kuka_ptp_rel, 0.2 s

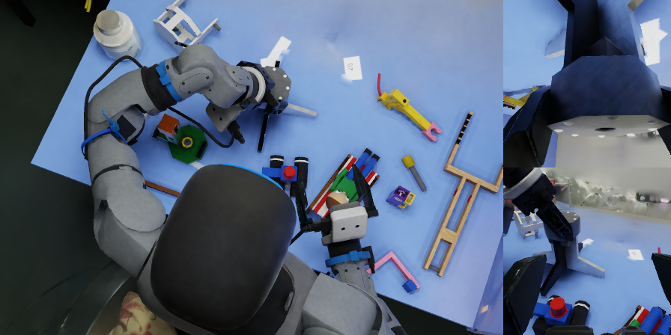R joints 19 -54 41 -37 21 -20 -18, 195 -77 147, 85 52 -6, 52 -85 0, 81. L joints -59 48 -41 -5 81 -70 -37, 315 60 96, 42 -30 -86, 58 82 0, 64. Camera -14 -32 1008, 20 8 -98, 36 -93 0

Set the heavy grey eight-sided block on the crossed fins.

R: GRIP(81.8)
L: PTP_REL {A1 -0.16, A2 0.00, A3 -0.10, A4 0.09, A5 -0.04, A6 0.01, A7 0.03}
L: GRIP(23.6)
